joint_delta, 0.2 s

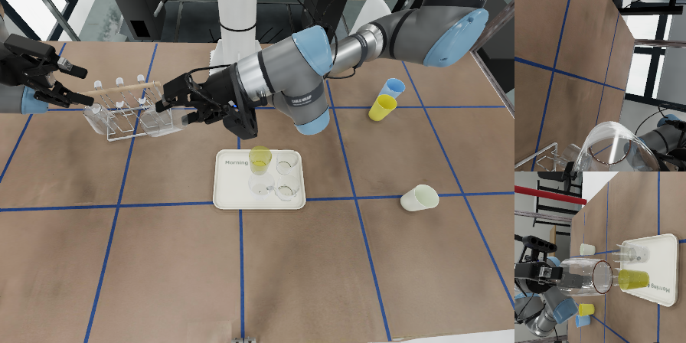R joints 63 -78 92 20 144 119, 446 -313 349, 7 91 -41, -1 -41 -91, 81. L joints -38 -145 -71 -166 -122 -115, 500 -143 329, 5 -90 -44, 22 -42 88, 72. Camera 807 4 704, -41 7 -91, 6 100 5

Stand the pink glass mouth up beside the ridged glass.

R505458554375529405499 L494511463619488518459
